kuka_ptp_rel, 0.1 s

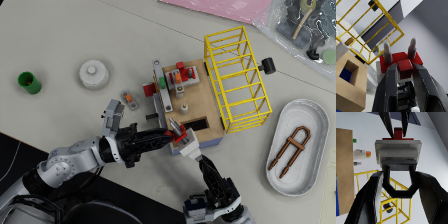R joints 0 -32 11 -3 -81 -32 -50, 226 -80 147, 49 71 51, -47 -27 84, 37. L joints -9 32 -15 -32 -85 22 -10, 243 4 184, 51 -82 25, -62 -15 77, 15. Camera 101 -53 940, 24 9 -97, 37 -93 0

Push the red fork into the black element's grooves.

R: GRIP(0.0)
L: GRIP(0.0)
